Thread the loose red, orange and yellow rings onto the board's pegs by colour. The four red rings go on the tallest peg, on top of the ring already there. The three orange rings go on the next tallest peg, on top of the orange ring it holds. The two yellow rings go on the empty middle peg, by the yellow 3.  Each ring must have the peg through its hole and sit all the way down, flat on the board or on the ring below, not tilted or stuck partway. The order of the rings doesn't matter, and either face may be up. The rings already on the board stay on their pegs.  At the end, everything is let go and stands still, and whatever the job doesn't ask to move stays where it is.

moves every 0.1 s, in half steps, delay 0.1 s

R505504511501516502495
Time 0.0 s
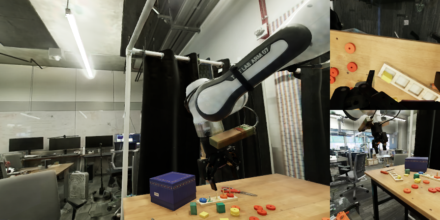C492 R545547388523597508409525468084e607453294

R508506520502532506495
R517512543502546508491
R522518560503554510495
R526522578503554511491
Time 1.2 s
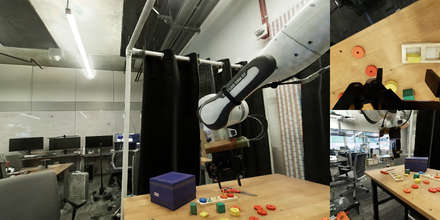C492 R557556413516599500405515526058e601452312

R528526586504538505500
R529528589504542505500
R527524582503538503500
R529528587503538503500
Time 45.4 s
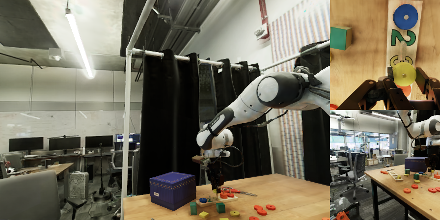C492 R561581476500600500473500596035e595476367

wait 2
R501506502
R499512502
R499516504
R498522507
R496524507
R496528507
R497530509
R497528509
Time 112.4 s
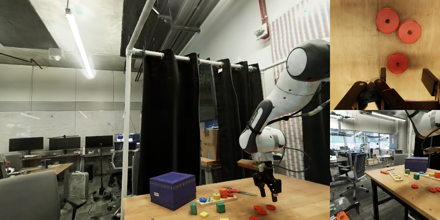C492 R614584451502600499475501597054e608460347

R498510486502500506500
R498504486
R498500486
R498496486
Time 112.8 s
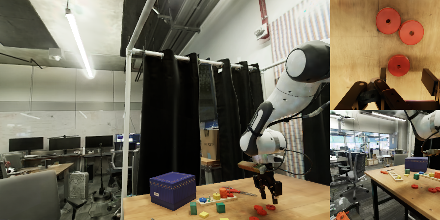C492 R614586451502600500475501597054e609461348

R498494486
R498494486
R498494486
R500494487
R501492489
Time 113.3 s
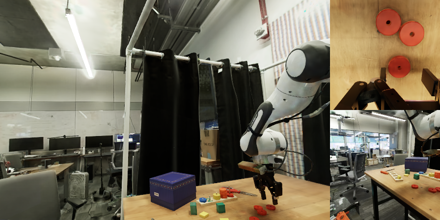C492 R614587450500600500476500597054e609460348

R500490492
R498490492
R498492492
R498494492
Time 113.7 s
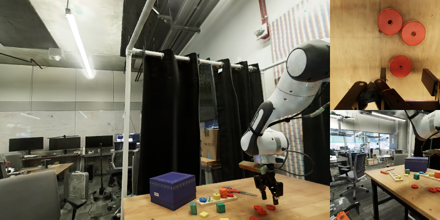C492 R614586450500600500476500597054e609460347

R498496494
R499496496
R499496496
R499496496
R499496496
R499496496
R499508498
R499518498
R500524500
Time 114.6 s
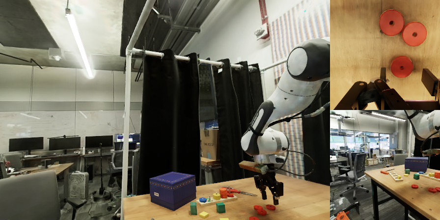C492 R614587449499600500475499597054e609460347

R501522502
R499524504
R500526506
R500530506
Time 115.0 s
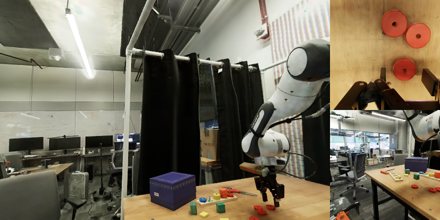C492 R614589449499600501475499597054e609460347

R500526506
R500526508
R500526508
R500522508
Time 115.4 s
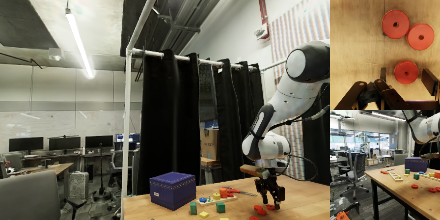C492 R614591449499600501475499597054e609461348

R500518508
R500514508498498501460
R500510508498498501460
R500508508498500501460
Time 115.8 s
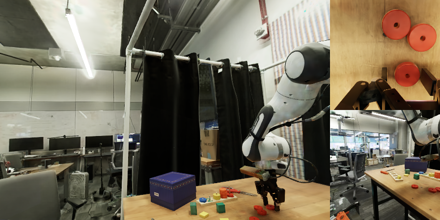C492 R614592448499600500475499597046e609461349

R501506510500500500460
R500506508500500500465
R500506508500500500465
R500506508498500501465
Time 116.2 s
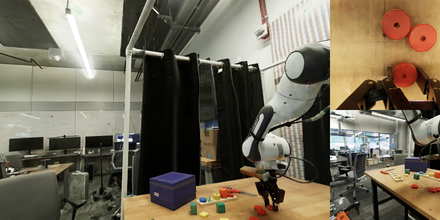C492 R614592449499600501475499597036e609461349

R500506508
R500506508
R500506508
R500506508
R500506508
R500506506
R499506502
R499506498
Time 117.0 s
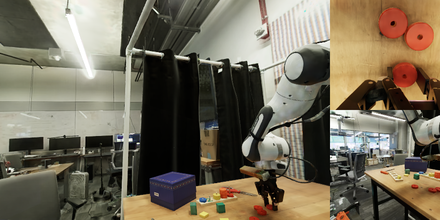C492 R614593450499600501475499597036e609462350

R499506498
R499506496
R499506496
R499506496
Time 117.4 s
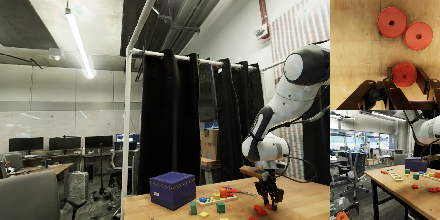C492 R614593450499600500475499597036e609462350

R499506496
R499488496
R499472496
R499444496
R497418497
R487386506
R476362516
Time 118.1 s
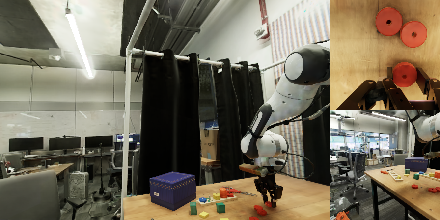C492 R614586452499600499475501597036e609461349

R459374529
R445396540
R442424543
R436454551
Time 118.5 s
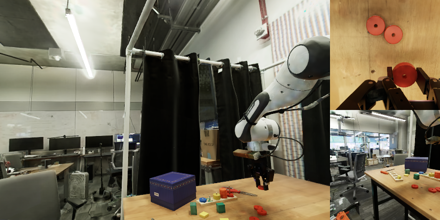C492 R608570457498600500473499596036e608460347

R435472562
R436486565499506498490
R436492572499506496490
R438494571499506496490
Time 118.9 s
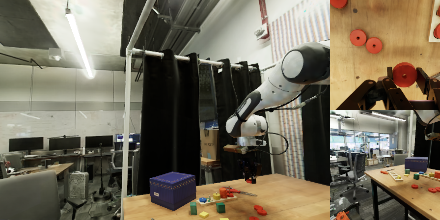C492 R599568466498600500473499596036e606463352

R443492567499506496490
R458490555499504496490
R466490546499504496490
R472490540501504496490
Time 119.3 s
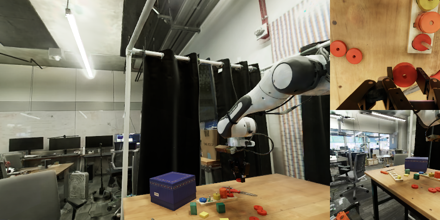C492 R592568473497600500473500596036e604467358

R476488532501506496490
R479488527501506496490
R481488520501506496490
R486486517500506494490
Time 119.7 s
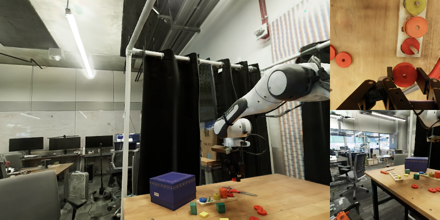C492 R588569478497600500473499596036e602470363

R487490512500504494490
R487494512500504494490
R489496512500504494490
R491496511500506494490
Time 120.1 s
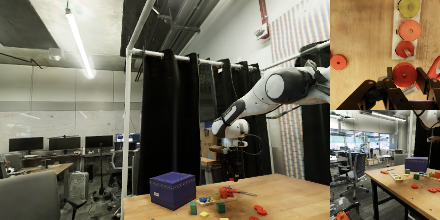C492 R586569481497600500473500596036e602472365

R495492506500506494490
R499490502500504494490
R500486500500504494490
R500484500500504494490
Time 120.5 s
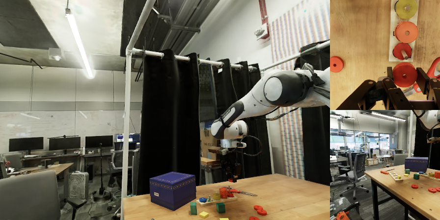C492 R585570482497600499473500596036e601474366

R499484498501504496490
R501486498503504495490
R501486498503504495490
R501486498501504496490
R501486498501504496490
R501486498501504496490
R501486498501504496490
R501486498501504496490
R501488496501504496490
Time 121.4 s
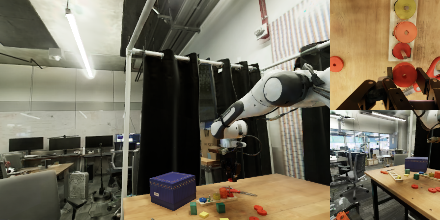C492 R585570482497600499474500596036e601474366

R501490496500502494490
R501492496
R501494496
R503494495
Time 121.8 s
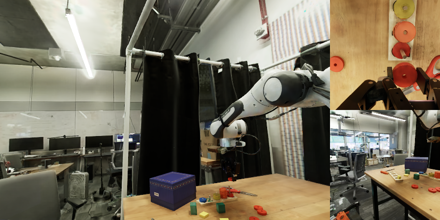C492 R585569482498600499475500597036e601474366

R503496495
R503496495
R503496495
R503496495
R503496495
R503496495
R503496495
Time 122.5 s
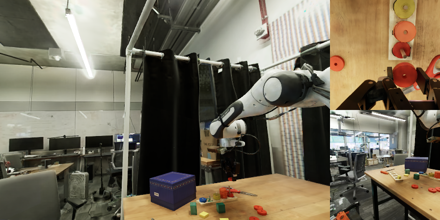C492 R585569482500600499475501597036e601474366

R501496496
R501498496
hold
hold
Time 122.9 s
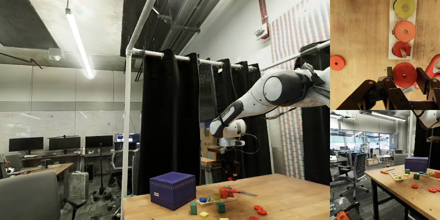C492 R585568482500600499475500597036e601474366

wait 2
R489506499
R479508500
R473516502
R474522504
R479526506
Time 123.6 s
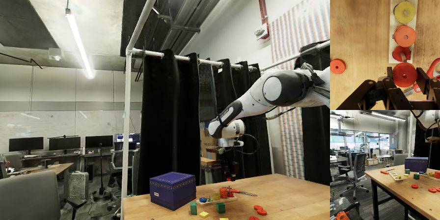C492 R582569481500600499475501597036e600474366

R488524510
R494526514
R497528518
R498530520
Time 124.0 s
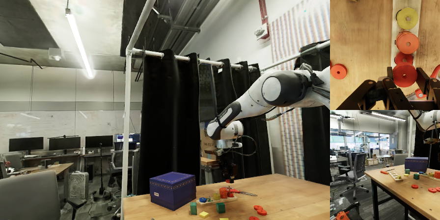C492 R581571479500600497475503597036e599474366

R498528520
R498526520
R498524520505500503490
R498520520505500503490
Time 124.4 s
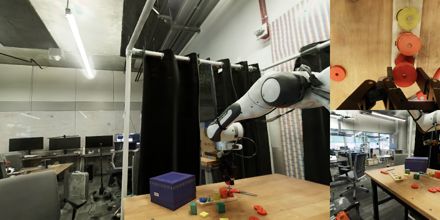C492 R581574480500600497475503597036e599475367

R497516518
R497514518
R497512518
R497512518
R497512518
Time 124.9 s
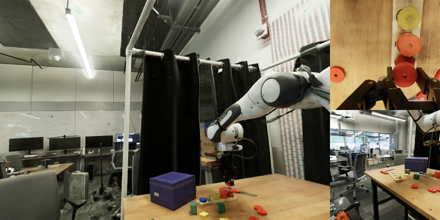C492 R581574480500600498475502597036e599475367

R498512515
R499508511
R500504508
R499500504
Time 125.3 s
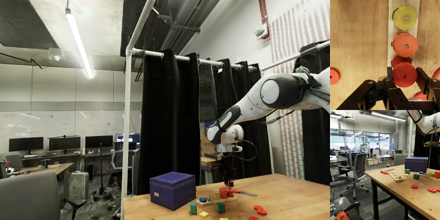C492 R580576481500600499475501597036e599475368

R499496504
R499496502
R499496502
R499496502
R499496502
R499496502
R499496502
R499496502
R497496503
R496496501
R496498501
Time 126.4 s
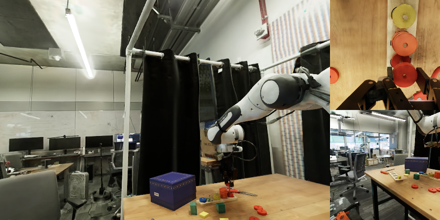C492 R581576482500600500475500597036e599476368

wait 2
R498506501
R497510503
R497516505
R496520507
R495520510
R497520509
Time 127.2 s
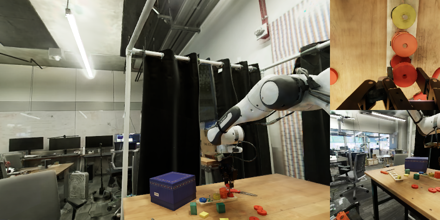C492 R581578482500600499475500597036e599476369

R496522507
R497518505
R497518503
R497520503
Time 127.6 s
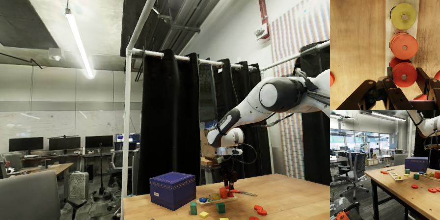C492 R581580483500600499475501597036e599478370

R497518503
R498520501
R498520501
R498518501
